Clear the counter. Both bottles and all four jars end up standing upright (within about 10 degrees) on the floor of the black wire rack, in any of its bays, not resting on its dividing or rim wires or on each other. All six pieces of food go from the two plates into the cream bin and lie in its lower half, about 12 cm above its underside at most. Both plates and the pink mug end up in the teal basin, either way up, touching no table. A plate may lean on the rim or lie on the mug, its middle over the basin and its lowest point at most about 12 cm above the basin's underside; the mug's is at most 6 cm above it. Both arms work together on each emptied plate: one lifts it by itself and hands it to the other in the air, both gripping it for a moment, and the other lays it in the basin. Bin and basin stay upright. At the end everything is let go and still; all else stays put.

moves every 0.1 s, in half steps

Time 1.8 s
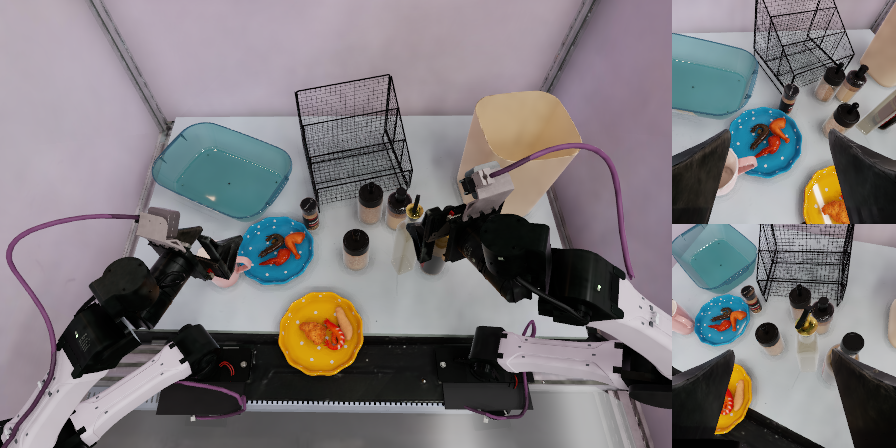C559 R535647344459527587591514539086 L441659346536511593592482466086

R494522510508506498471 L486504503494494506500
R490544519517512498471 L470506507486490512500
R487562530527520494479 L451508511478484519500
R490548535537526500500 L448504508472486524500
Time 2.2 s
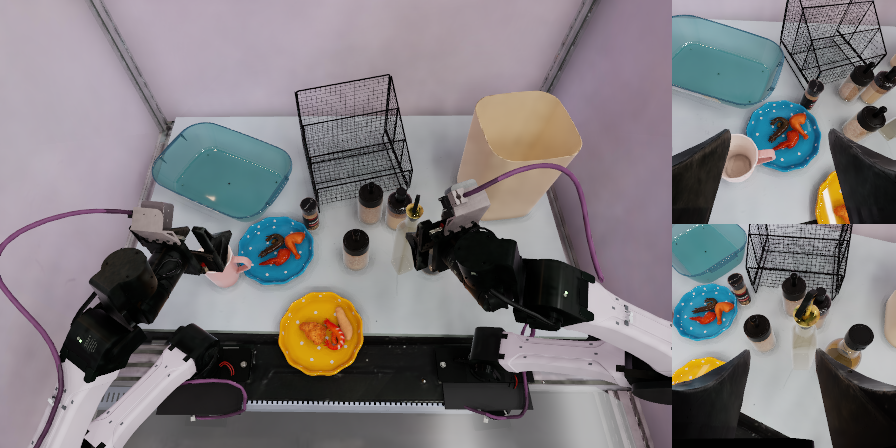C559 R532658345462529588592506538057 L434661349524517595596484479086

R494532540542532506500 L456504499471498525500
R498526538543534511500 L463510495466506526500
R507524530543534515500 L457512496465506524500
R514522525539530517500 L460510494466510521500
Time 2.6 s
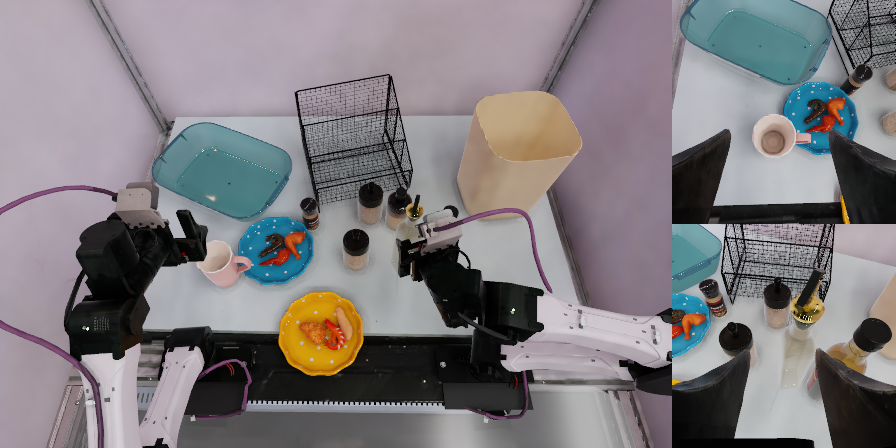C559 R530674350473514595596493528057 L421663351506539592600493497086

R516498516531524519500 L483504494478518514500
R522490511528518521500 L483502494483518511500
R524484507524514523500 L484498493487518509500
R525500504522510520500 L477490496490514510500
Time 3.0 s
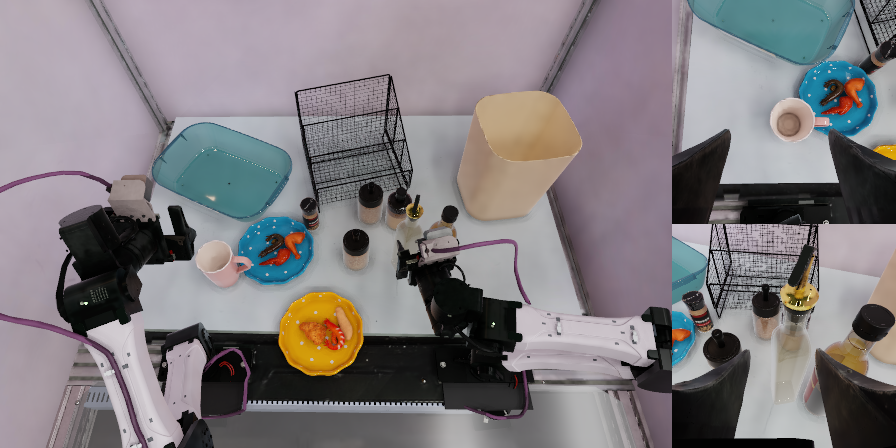C559 R532679351480501598598494520057 L414666350504551586600496498086

R520496503518508515500 L486488499493514508500
R512482500512506514500 L493492499494514506500
R507474501509504511500 L494488497498514505500
R506478499505502509500 L492484498500510504500
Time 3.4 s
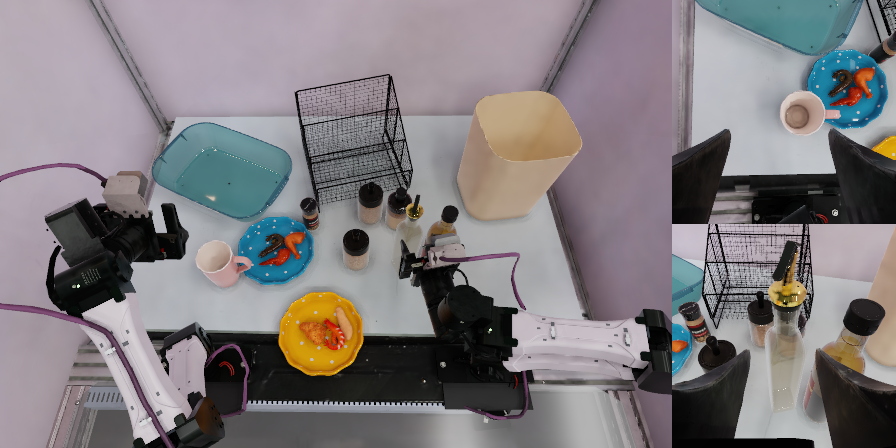C559 R534679352482495598598497518057 L411667350504556583600498496086

R504484500503502505500 L491484500500510504500
R504490498 L494486501500510504500
R504492498 L494486501500510504500
R502494499 L491486500500508504500
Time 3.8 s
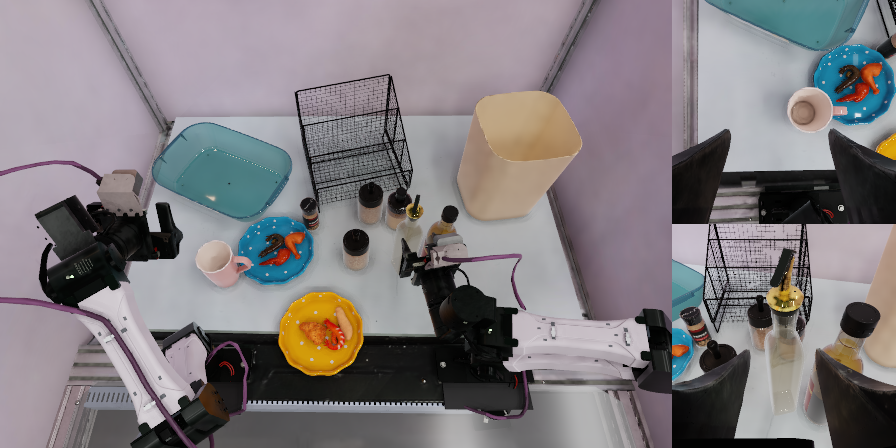C559 R534678352483494598598499517057 L408667351504559581600498496086

R502496499 L497482499502508504500
L503482501504508503500
L507480501505508502500
L509480500507506501500
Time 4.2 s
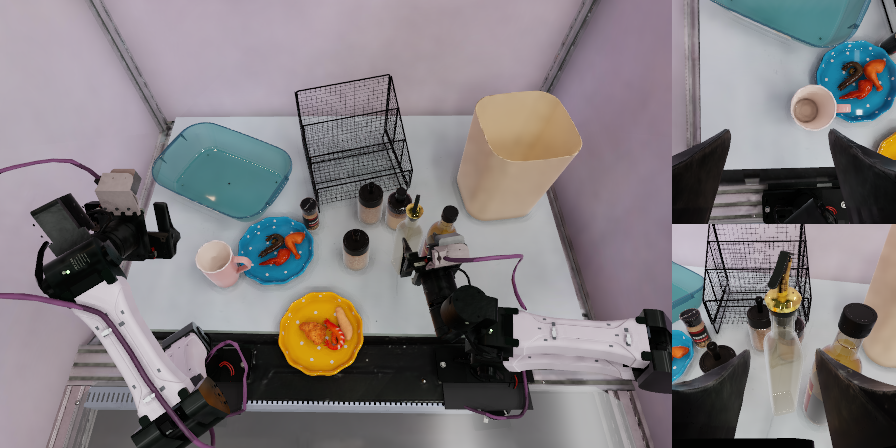C559 R534677352483494598599499517057 L407668351505560580600499495086

L507480501507506501500
L507480501507506501500
L505484502505506502500
L505490502
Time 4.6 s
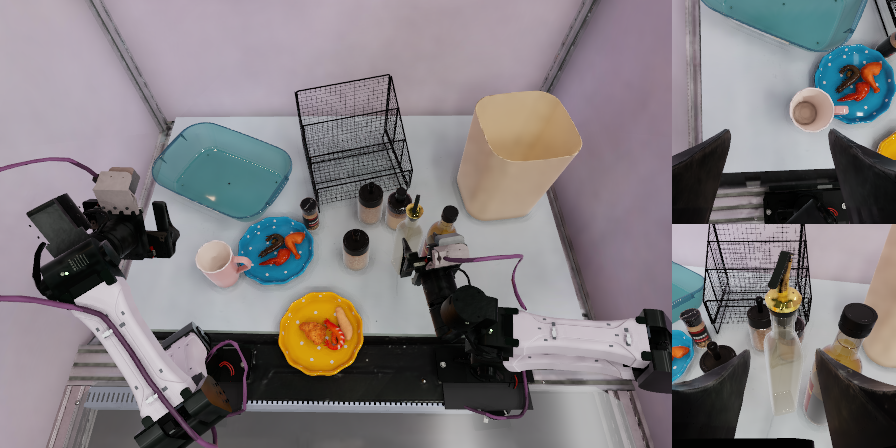C559 R534677352483494598599499517057 L408665351506558581600500493086

L503498501
hold
hold
hold
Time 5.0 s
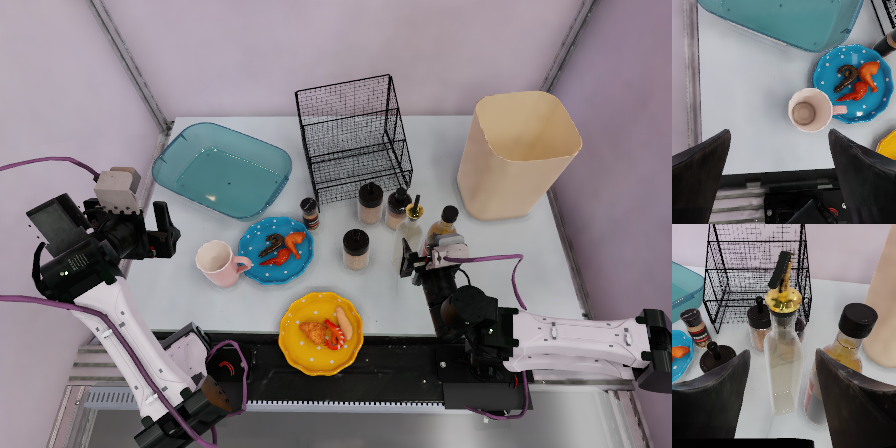C559 R534677352483494598599499517057 L408665351507558581600499492086

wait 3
R497504520
R494506540
R493506538
R486508540
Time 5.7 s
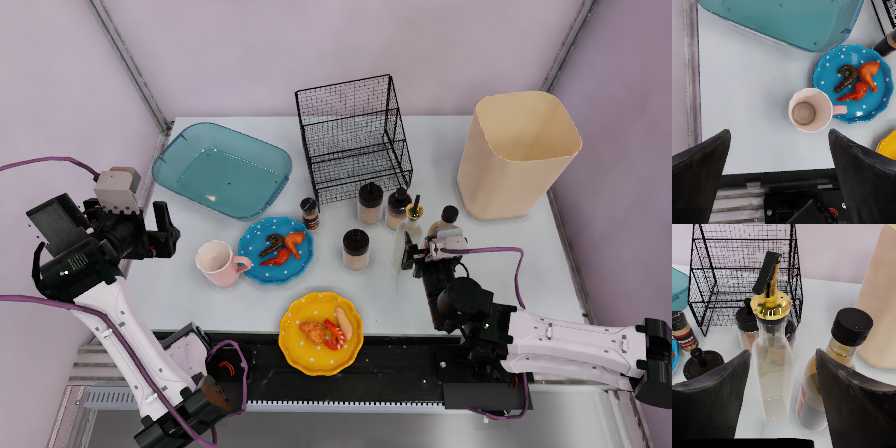C559 R536679356486495599599496514057 L408665351507558581600499492086

R477502533500492504500
R481496536502492508500
R485490531502494512500
R484484525503494514500
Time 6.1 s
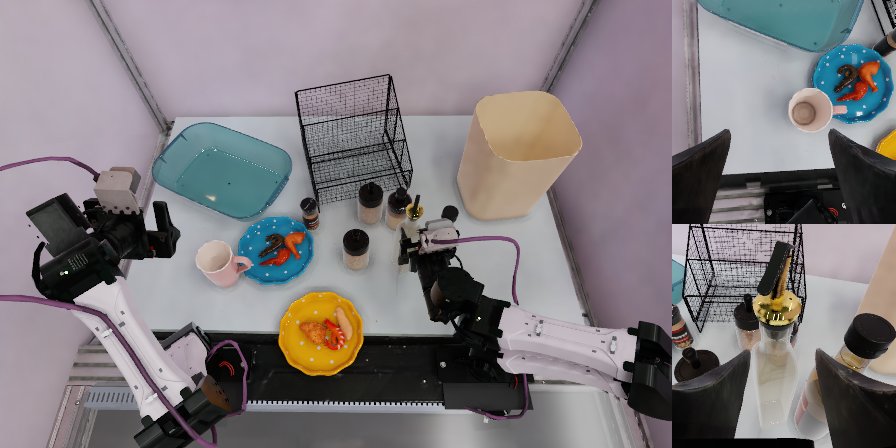C559 R534682361484497599599493515057 L408665351507558581600499492086

R485480522504494516500
R488480523505496513500
R488478525505498513500
R490476524506498515500
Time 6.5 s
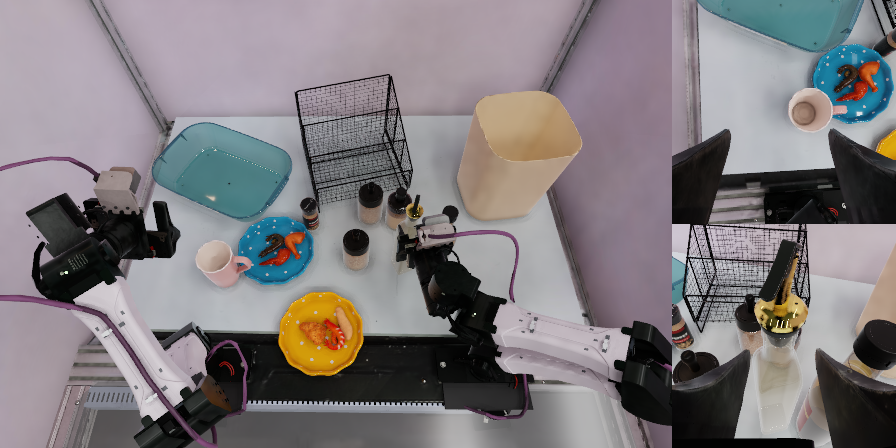C559 R533683363483498599598493517057 L408665351507558581600499492086

R490474524506498515500
R494474517507498517500
R493472513507498517500
R495470507507498517500
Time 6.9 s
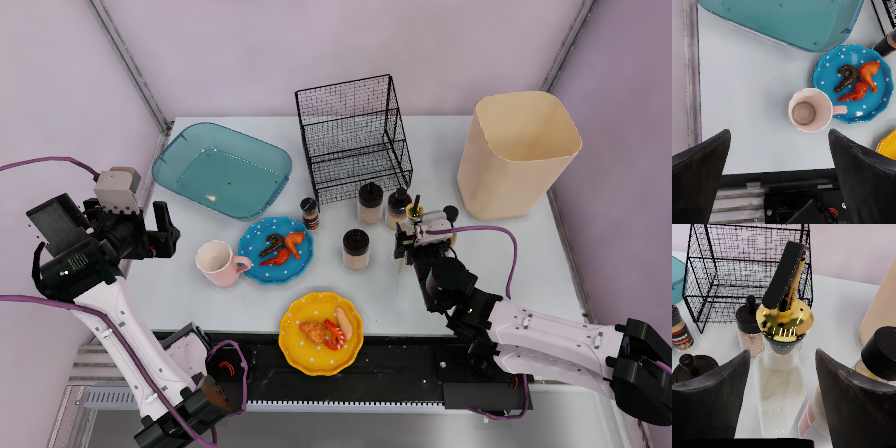C559 R532684365482498598598493518057 L408665351507558581600499492086

R498474508506500515500
R499474507505502513500
R499474507505502513500
R499476507505502513500
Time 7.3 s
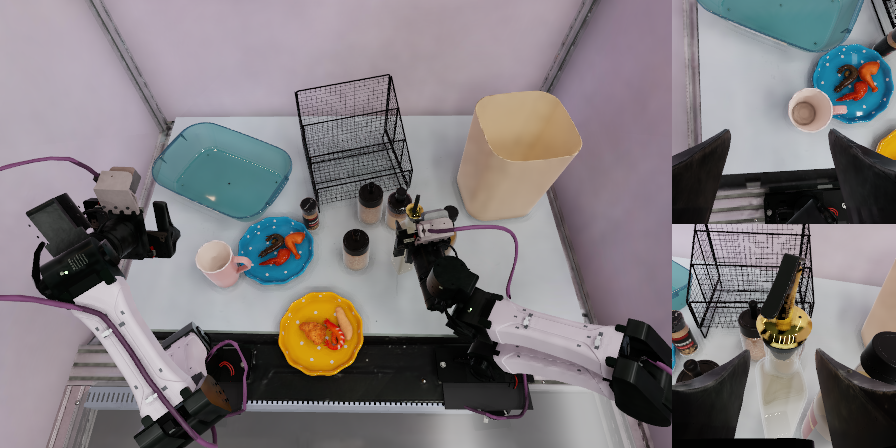C559 R532682366482496598598496517057 L408665351507558581600499492086

R500484504505500509500
R499494503502500504460
R498498501500498500460
R497504499499500498460
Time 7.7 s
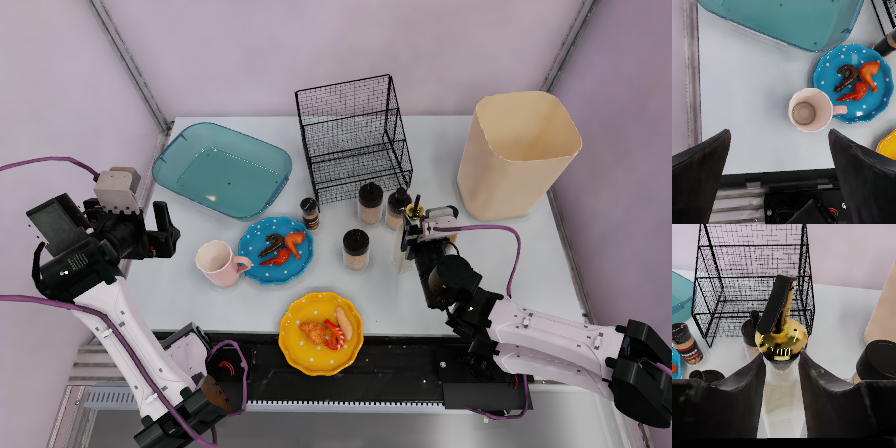C559 R532680366483494598599500517026 L408665351507558581600499492086

R499504498499500498475
R499504498499500498475
R501502497499500498475
hold
R500504500
R500506500
R500506500
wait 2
R491474505
R482446510
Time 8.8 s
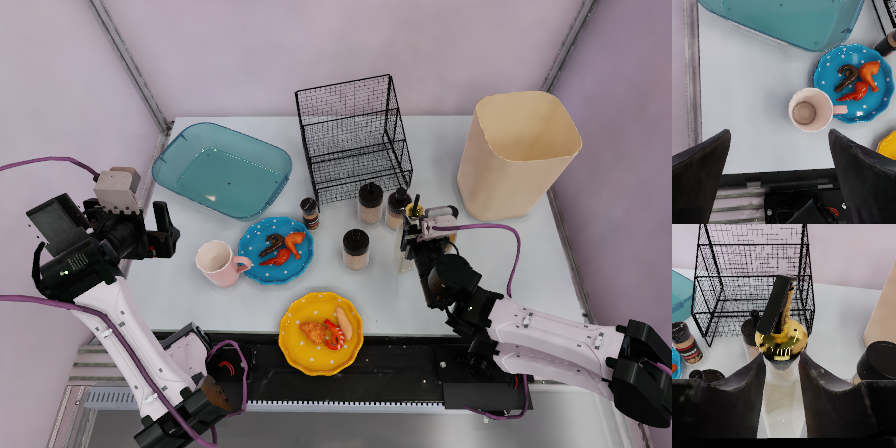C559 R532680366483494598599499517026 L408665351507558581600499492086

R471404518
R466366521505500504490
R470344524509496509490
R475342525513494507490
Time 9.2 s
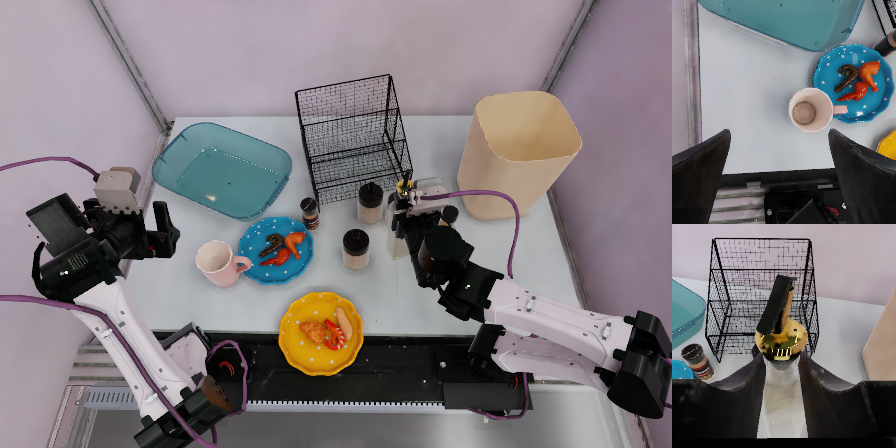C559 R526662370482495598598498518026 L408665351507558581600499492086

R474354528514492504490
R472360532515492498490
R459364538515488498490
R451364543518484499490
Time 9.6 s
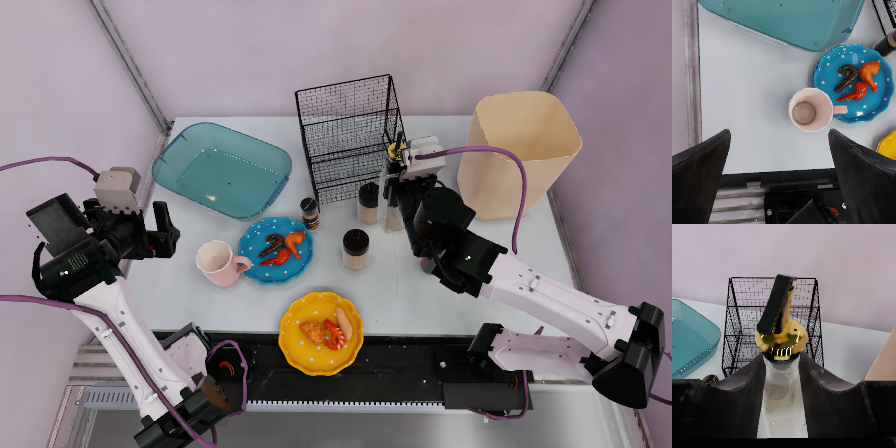C559 R520643376479492598598497520026 L408665351507558581600499492086

R445380546518484504490
R445396544519484505490
R444416543519484505490
R446422543520484507490
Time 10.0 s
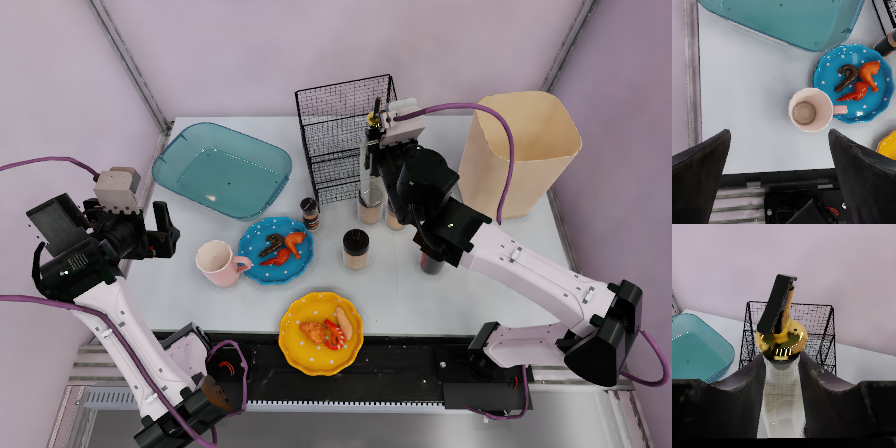C559 R511634383474490596597496526026 L408665351507558581600499492086

R468430529518488508490
R473424526522490511490
R479418521523490512490
R479412523524492514490
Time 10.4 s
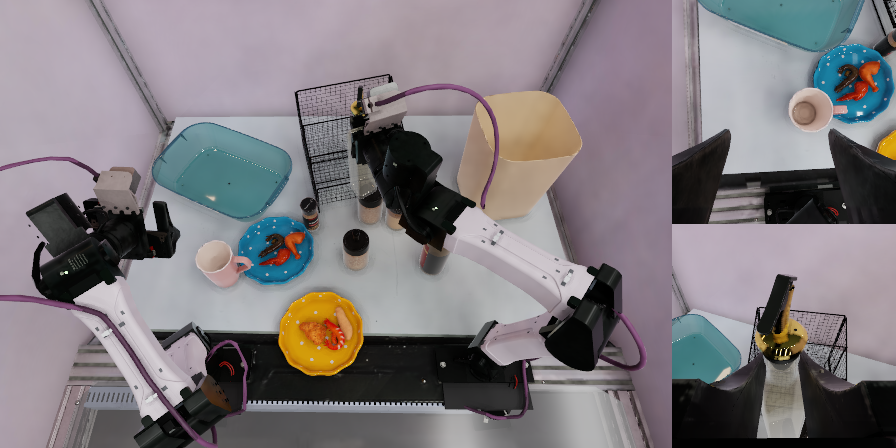C559 R504632390468490594595494531026 L408665351507558581600499492086

R486418517524494514490
R492420514524494514490
R497420511524494514490
R500414512525496516490
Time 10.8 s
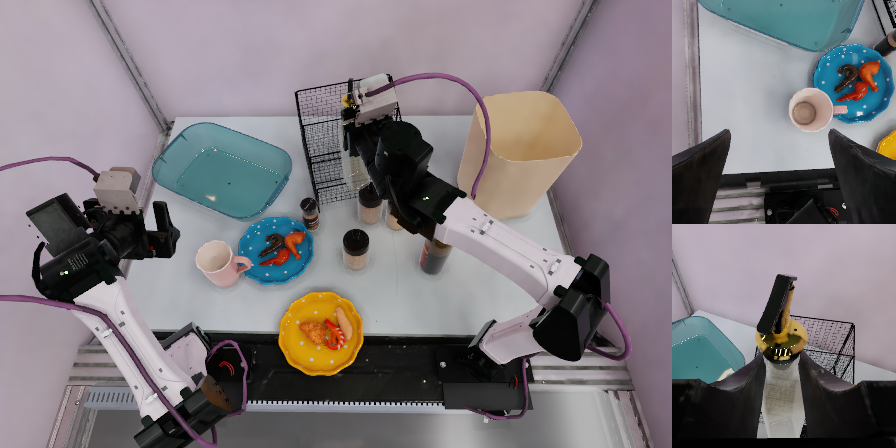C559 R500632393466490593594494534026 L408665351507558581600499492086

R499414510525496516490
R499416507525496516490
R499418507525498516490
R502416508525498516490
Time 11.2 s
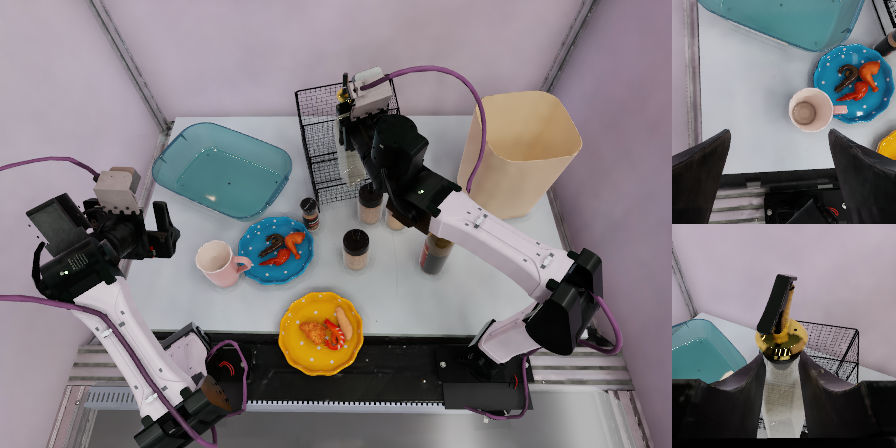C559 R498631395464490593593493535026 L408665351507558581600499492086

R505416504525498516490
R510418501523498517490
R514420497523500517490
R515420494523500517490
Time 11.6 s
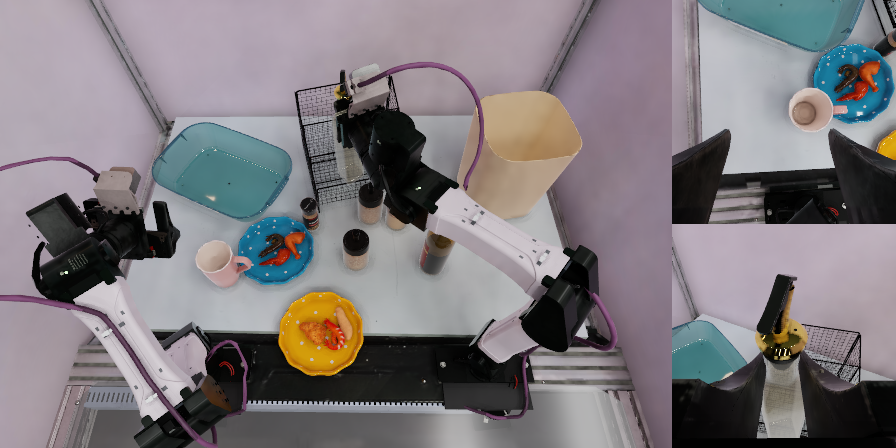C559 R497630396463489592593493536026 L408665351507558581600499492086

R515422494523500517490
R513422495523500517490
R513424495523500517490
R512434493520500516490
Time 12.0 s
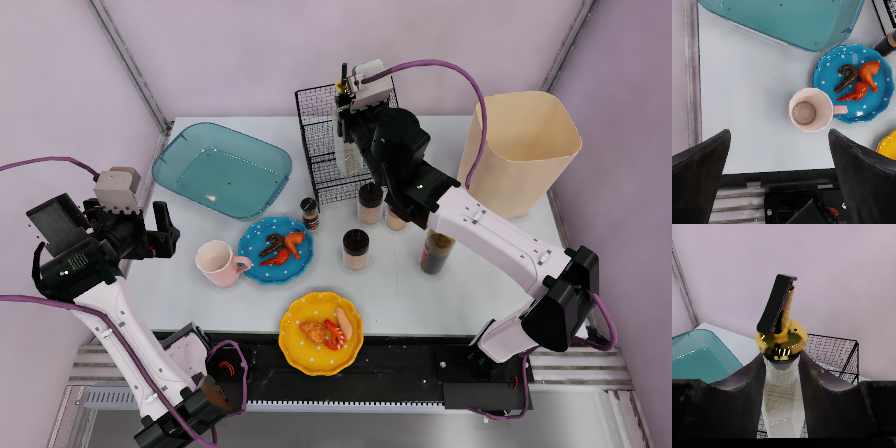C559 R498626397464484592593494536026 L408665351507558581600499492086

R510450492514500513490
R508468493509500509490
R505478493506500506490
R506486494
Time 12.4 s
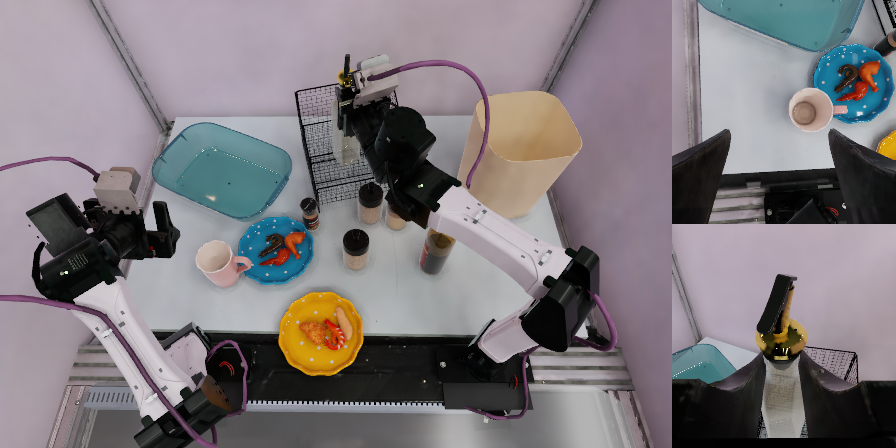C559 R498621397465478591593496535026 L408665351507558581600499492086

R504492495
R504496495
R503498496
hold
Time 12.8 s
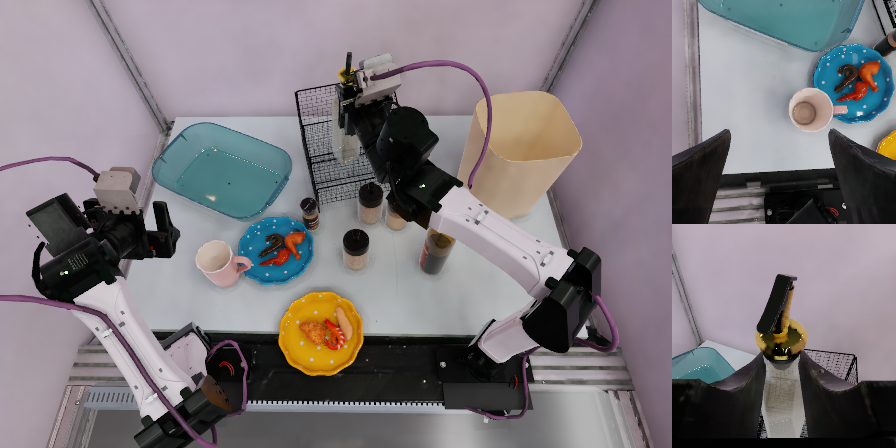C559 R499620396465477591593497535026 L408665351507558581600499492086

hold
R498506501
R498508501
R498508501
R498506501
R498506501
R498506501
R492510527
R486512553
R479514582
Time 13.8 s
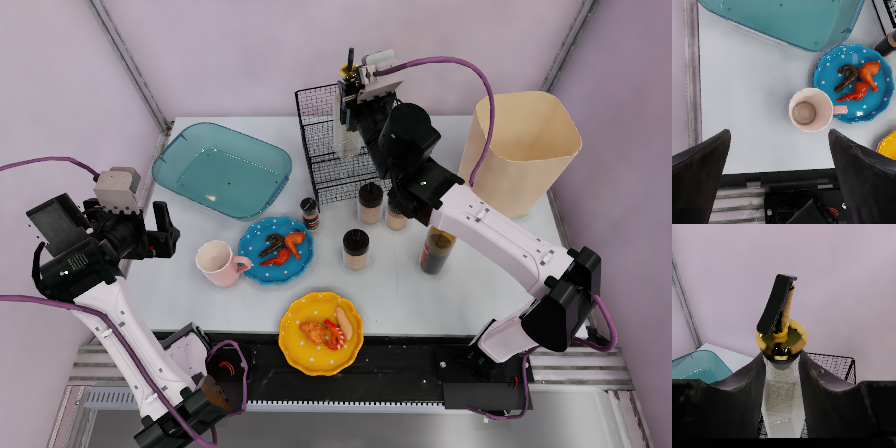C559 R500618399466475591594497535026 L408665351507558581600499492086

R468524600
R461534604497496499490
R458534598
R462524596501494502490
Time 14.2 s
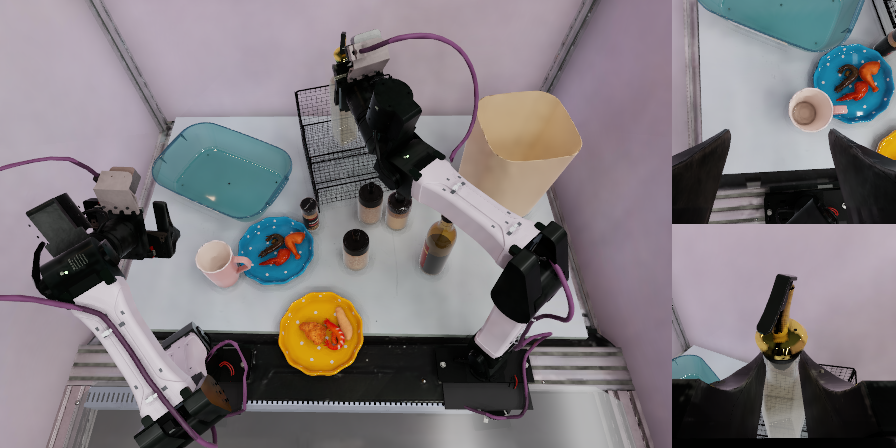C559 R496623414466478591594495534026 L408665351507558581600499492086

R465512595503494505490
R467506594503496505490
R467508594503496505490
R467516594
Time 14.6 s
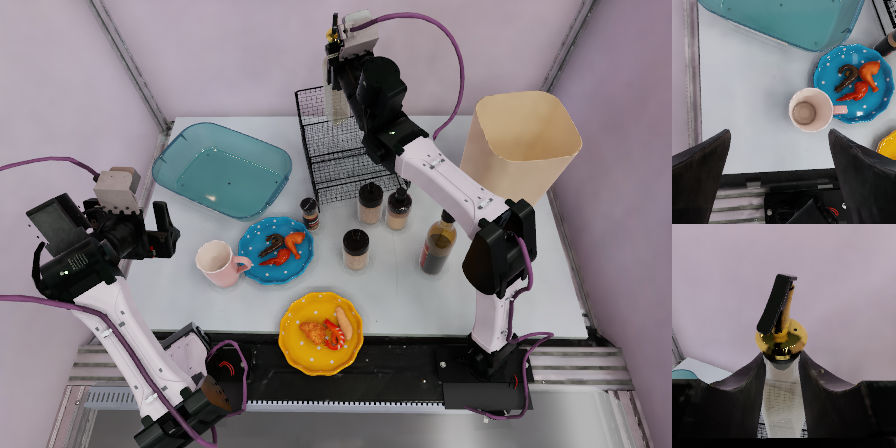C559 R493622428466475591594496534026 L408665351507558581600499492086

R468530595
R471542592
R472554586493496499490
R478552560492496498490
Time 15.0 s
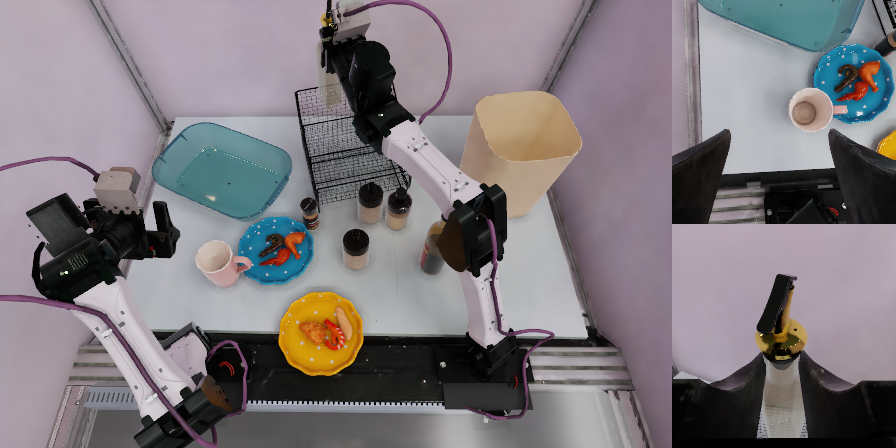C559 R490623441466472590594496534026 L408665351507558581600499492086

R483544535492496498490
R488532516493498499490
R490518508
R492516507
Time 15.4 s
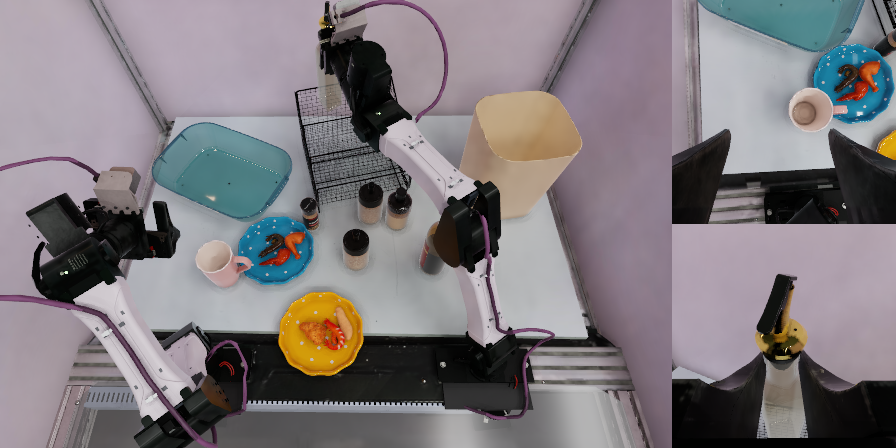C559 R489626443465474590594496535026 L408665351507558581600499492086

R492516507
R491540516491498500490
R488564525487500498490
R487586535482500496490
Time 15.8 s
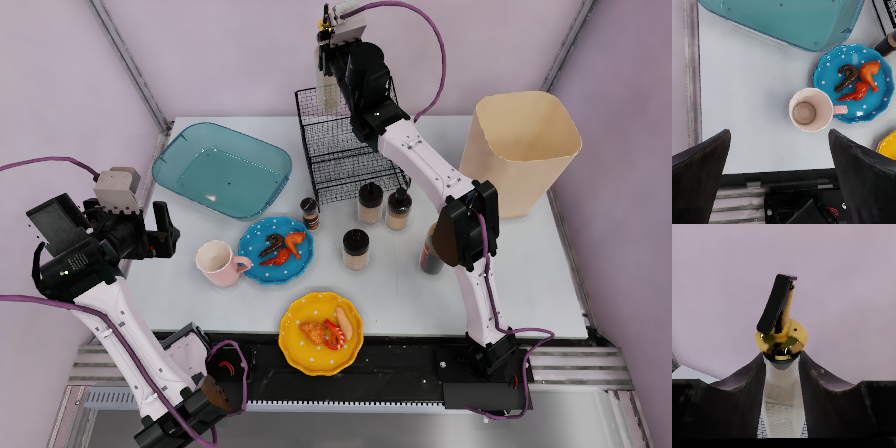C559 R488629444465476590593497536026 L408665351507558581600499492086

R490598540478500494490
R494602542476500493490
R496598543476500493490
R500592537479502495490
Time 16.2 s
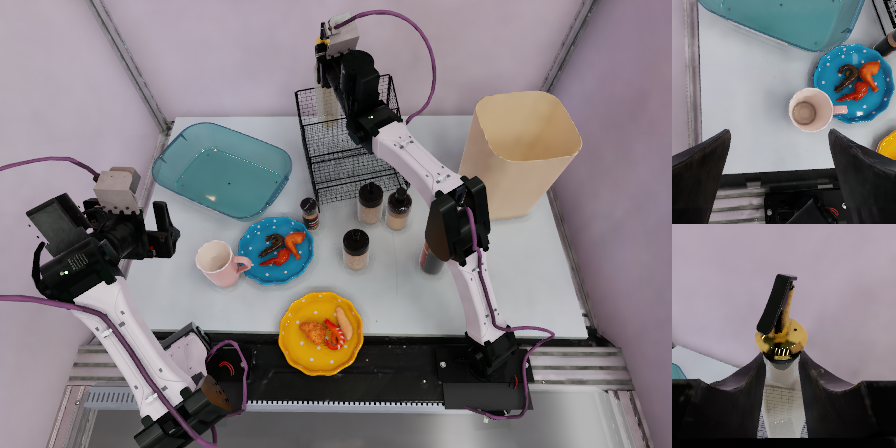C559 R486644450464487592593498536026 L408665351507558581600499492086

R500588532482502496490
R500590525485500497490
R498594522486500496490
R502580517489500497490
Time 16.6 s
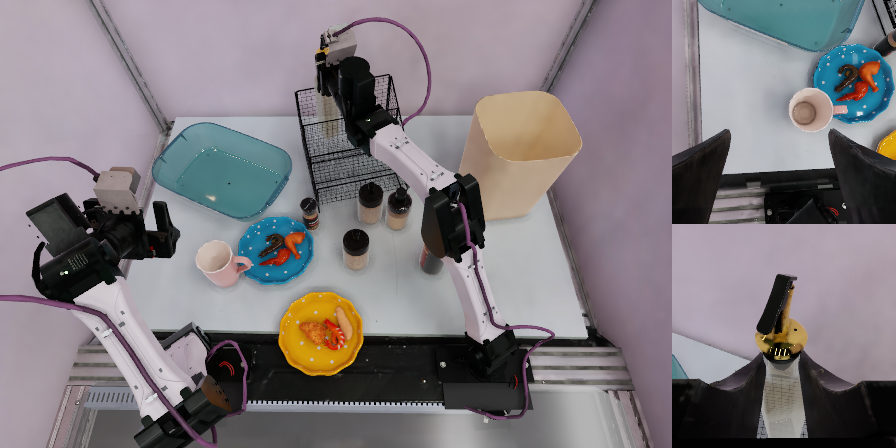C559 R485653453464493593593499536026 L408665351507558581600499492086

R503582514492502498490
R503576510
R504570507
R506554506
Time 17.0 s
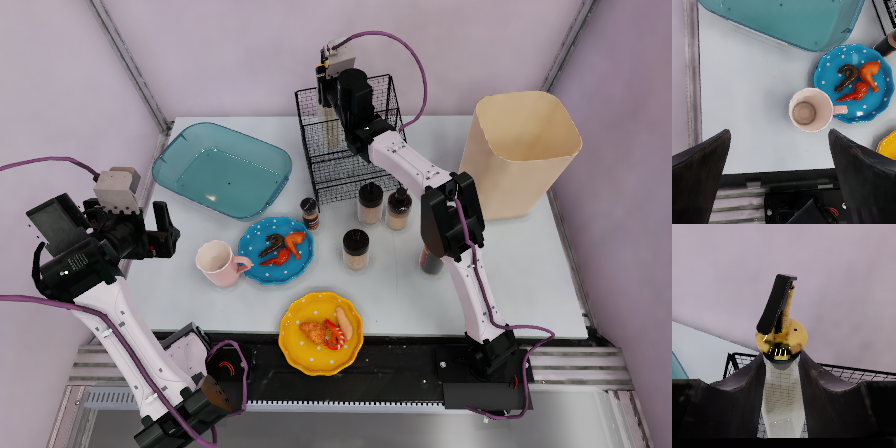C559 R485663454463497593593499537026 L408665351507558581600499492086

R506542506
R506534506
R506536506
R506542506
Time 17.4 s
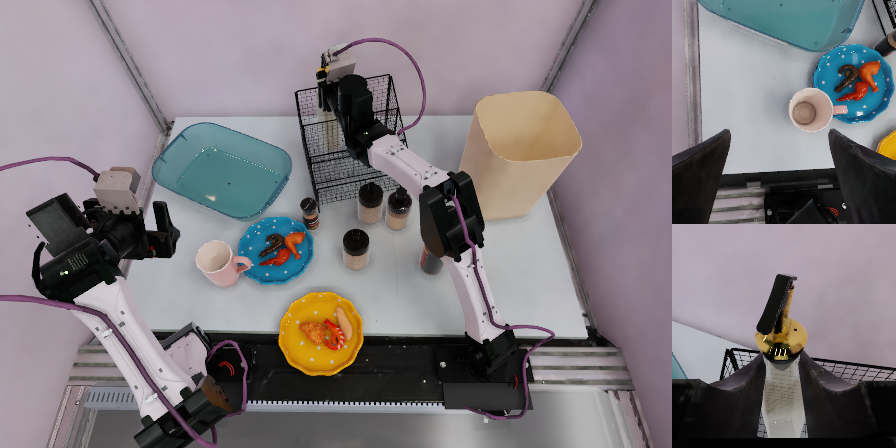C559 R485665454463495593593500537026 L408665351507558581600499492086

R507546505
R507546505
R507546505
R507540505
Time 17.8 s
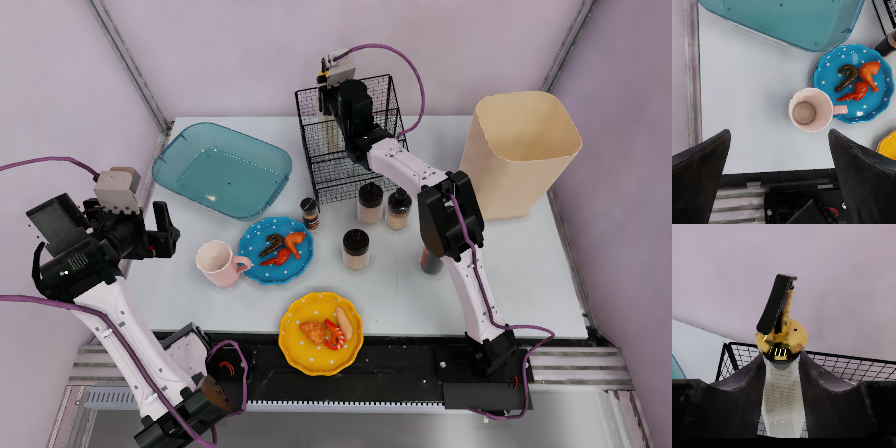C559 R485668454463495593593500537026 L408665351507558581600499492086

R507534505
R507530505
R507528505
R507528505
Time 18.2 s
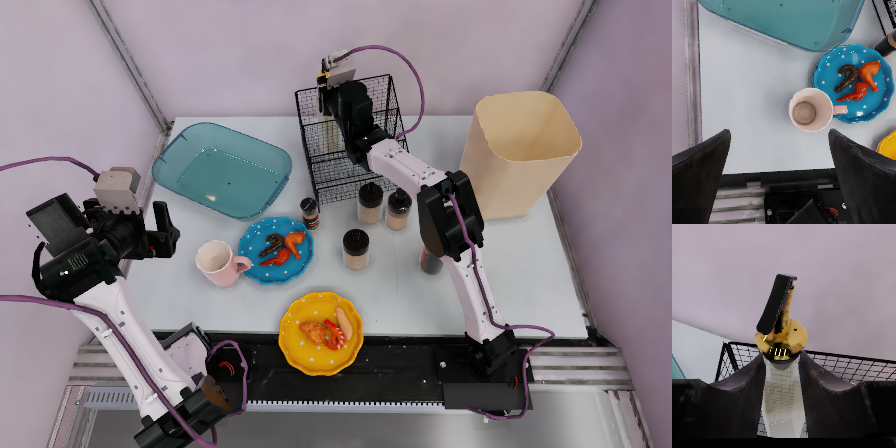C559 R485668454463495593593500537026 L408665351507558581600499492086

R506530503
R506528503
R506522503
R504514503
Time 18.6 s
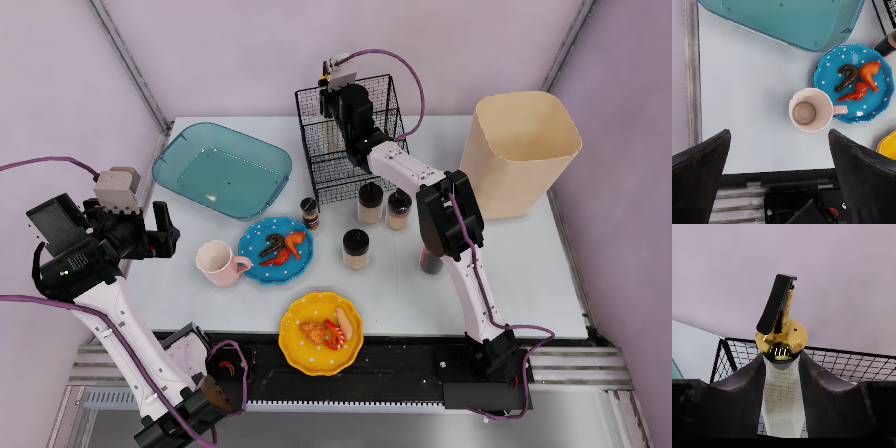C559 R486670454464494593593500536026 L408665351507558581600499492086

R501514502
R501514502
R500514500
R500514500
R500514500
R500512500
R500514500
R500512500
R500512500
R500512500
R500512500496500497531
R500512500496500497531
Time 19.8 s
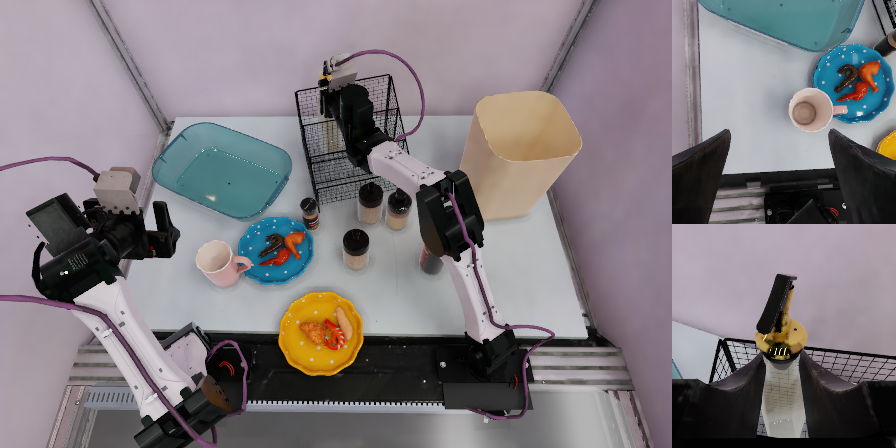C559 R486670454464494593593500536040 L408665351507558581600499492086

R500512500496500497528
R500512500
R500510500
R500510500
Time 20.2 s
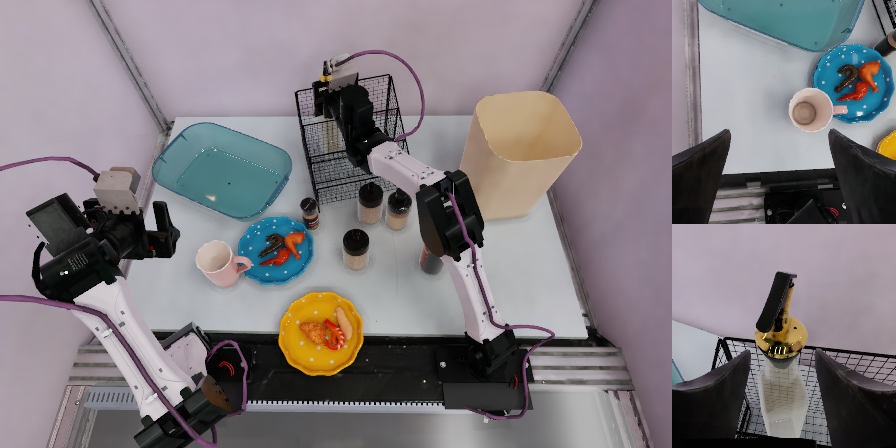C559 R486670454464494593593500536056 L408665351507558581600499492086

R500508500
R510502476
R519494451
R528478427
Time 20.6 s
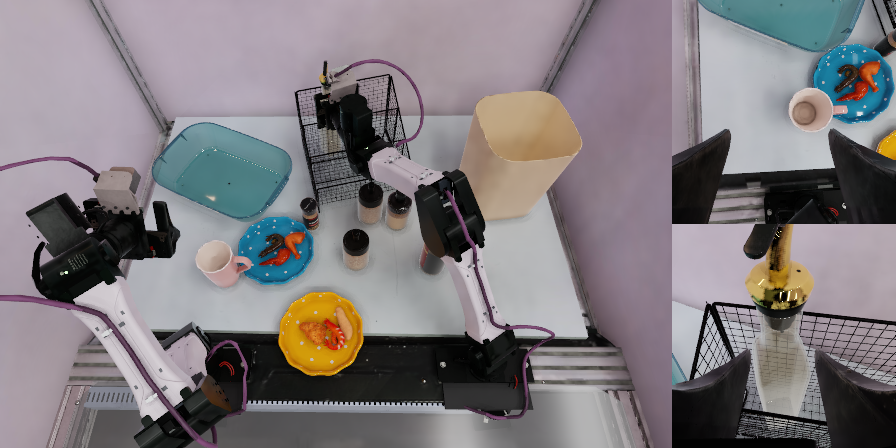C559 R487682451464504593593498536056 L408665351507558581600499492086

R531414412513500507500
R534370408519500510500
R523372435523500512500
R520378437520500512500
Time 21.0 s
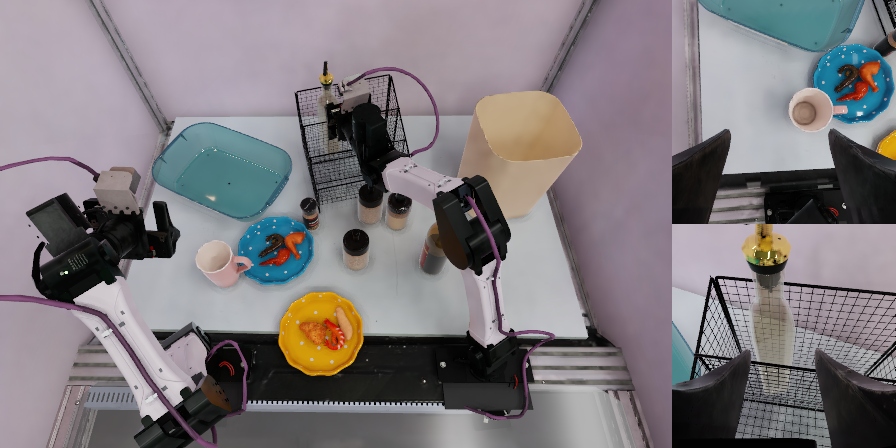C559 R494678441464505593593499536056 L408665351507558581600499492086

R522388436517498511500
R531398424513496507500
R535386419513494507500
R539380417514492508500
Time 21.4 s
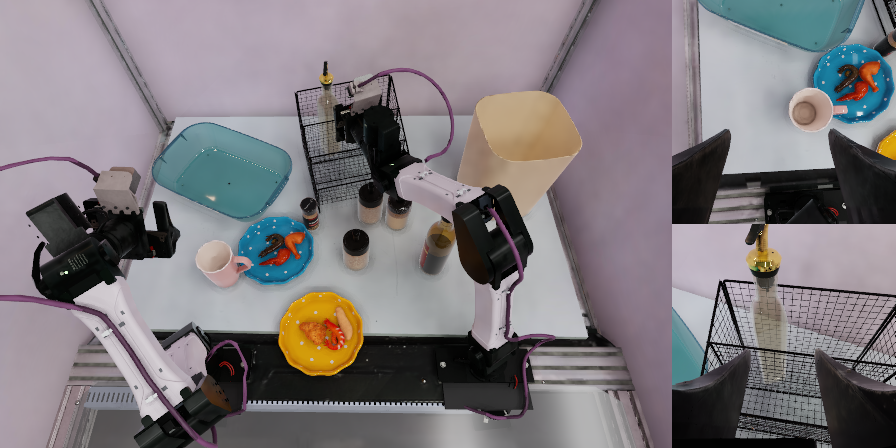C559 R499669432464503593593499536056 L408665351507558581600499492086

R543392417513492507500
R543410417509490504500
R547428419505492502500
R551436422503492501500
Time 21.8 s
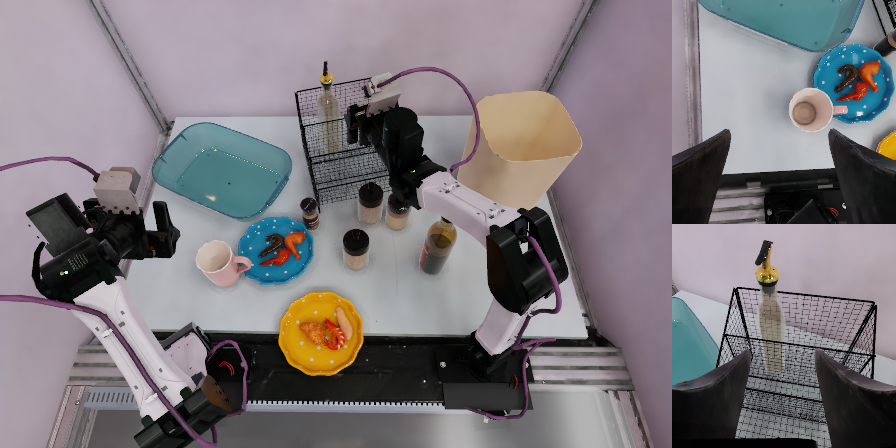C559 R506660421461500592592500539056 L408665351507558581600499492086

R551440419503492501500
R551442419503490501500
R550448417504490503500
R550454417503490501500
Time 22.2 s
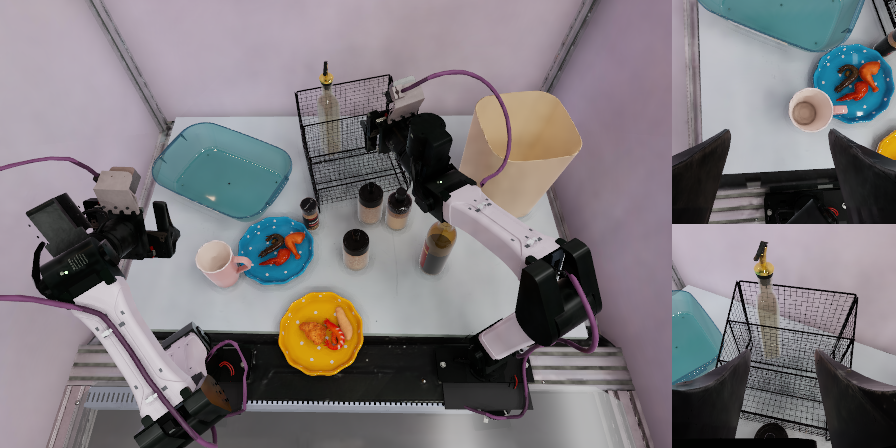C559 R515654410459501591591500541056 L408665351507558581600500492086

R549462416503490501500
R549466416501490502500
R551470415501490502500
R552474416500490500500
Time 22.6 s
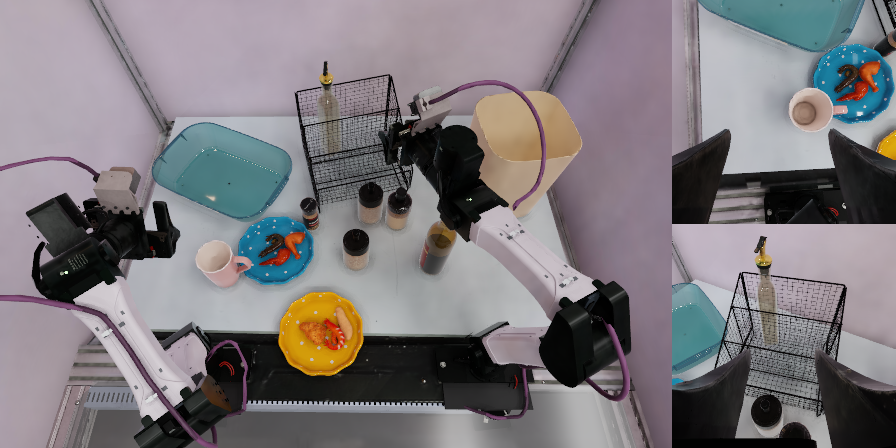C559 R523651399456501590590500544056 L408665351507558581600500492086

R549480416500488500500
R548486417500488500500
R548494417500488500500
R545496416499488498500
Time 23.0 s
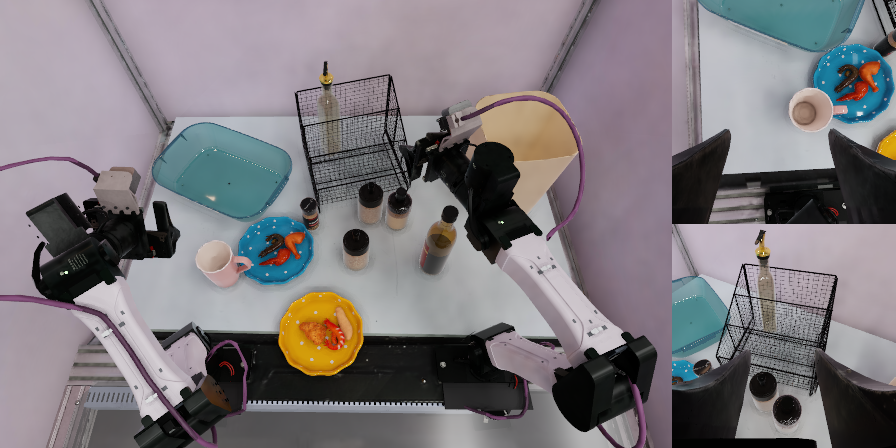C559 R533649388454500589589500546056 L408665351507558581600500492086

R545500416497488499500
R543502417497486499500
R543512417497486499500
R541520418496486497500
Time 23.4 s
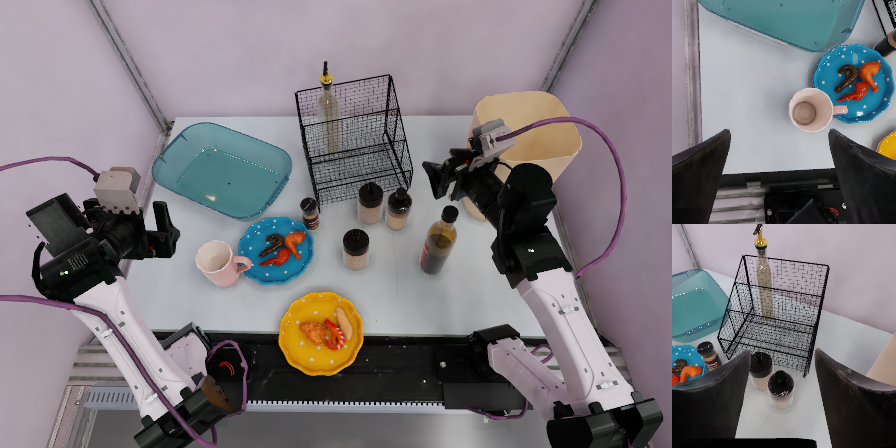C559 R543649377453500588588500547056 L408665351507558581600500492086

R535528419496484497500
R531532419496484497500
R526544424496482497500
R520552425494482497500
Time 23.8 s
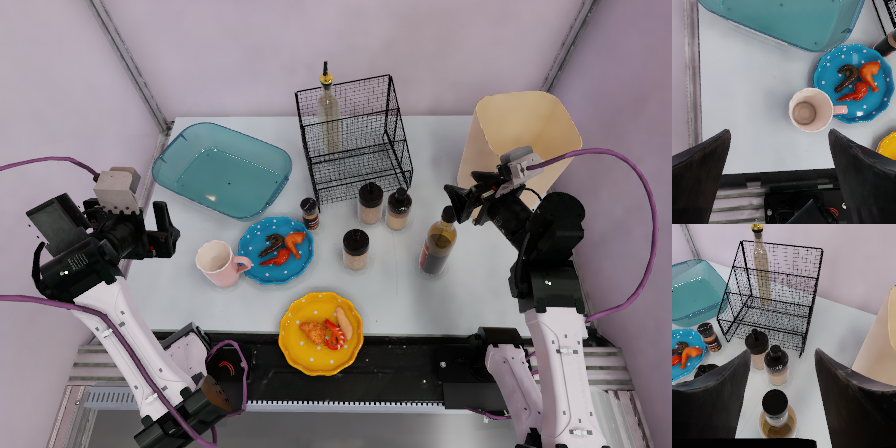C559 R552653366453501588588501547056 L408665351507558581600500492086

R514562430495480496500
R505566435495478496500
R494550451498478496500
R486546458500478496500
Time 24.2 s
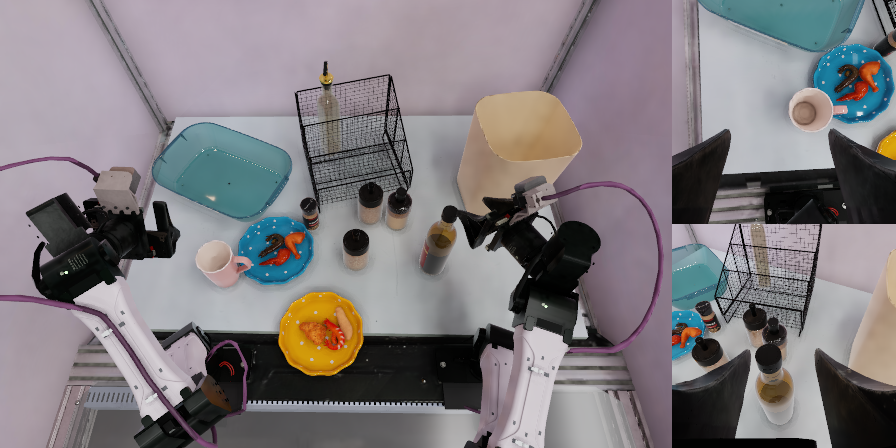C559 R557662359451503587587503548056 L408665351507558581600500492086

R482538464502480495500
R487542468502484495500
R493532474502488495500
R490526478504490495500
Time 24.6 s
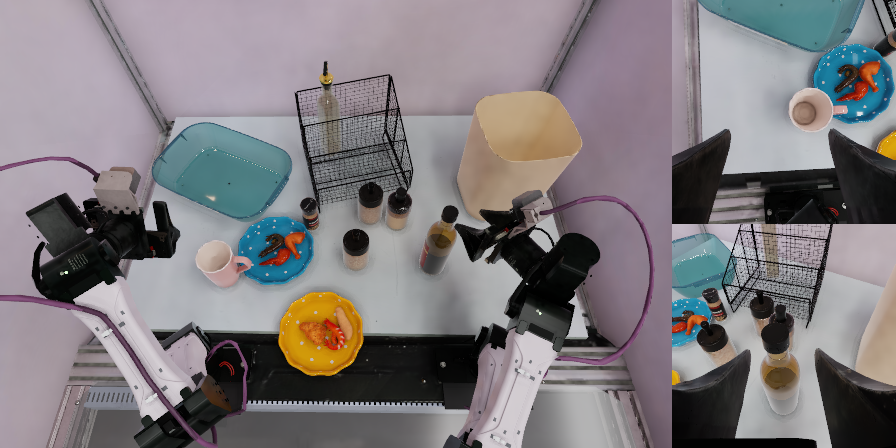C559 R557668356448504585585504552056 L408665351507558581600500492086

R489524481504490495500
R490522482504492495500
R494516485503492494500
R495514487503494494500
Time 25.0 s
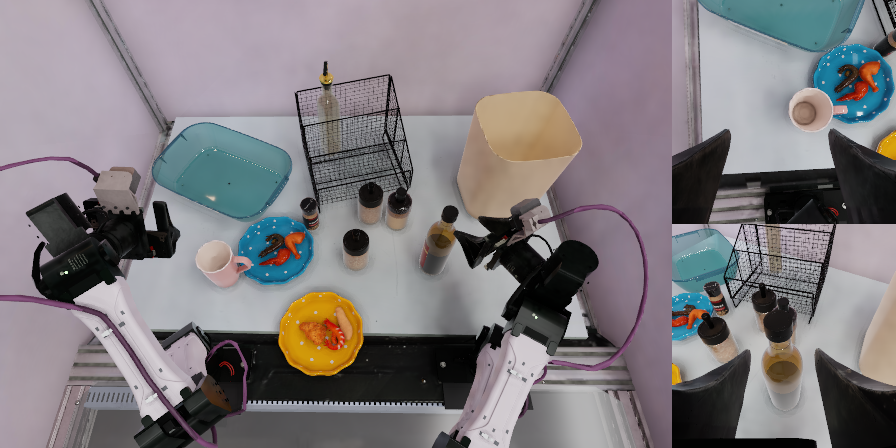C559 R558672355447504585585503553056 L408665351507558581600500492086

R495518487502494495500
R492520486503494496500
R493518488503494496500
R491510489503494496500
